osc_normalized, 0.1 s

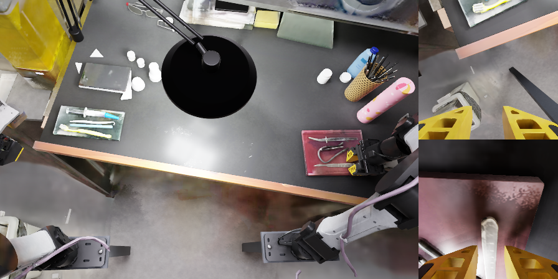R 228 -499 26, 0 19 -98, -100 1 0, 20. L 240 415 169, 22 -14 -97, -50 -86 1, 23. Camera 1 -1 873, 34 -7 -94, -3 -100 7

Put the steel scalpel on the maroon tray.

[-0.005, 0.003, 0.084, -0.026, -0.030, 0.000, 0.59, 0.000, 0.000, 0.000, 0.000, 0.000, 0.000, 0.51]
